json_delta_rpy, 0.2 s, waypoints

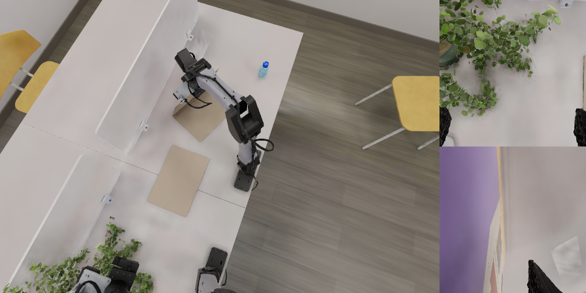R 341 -461 150, 25 -24 -94, 86 -40 33, 31. L 271 271 308, 46 0 -89, 0 -100 0, 94. Camera 47 9 1059, 10 -27 -96, -94 -35 0

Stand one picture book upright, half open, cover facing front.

{"right": {"position": {"x": 6.7, "y": 1.3, "z": 2.4}, "rotation": {"roll": 0.6, "pitch": 3.9, "yaw": -0.5}, "grip": 0.17}, "left": {"position": {"x": -0.1, "y": -0.1, "z": 0.1}}}
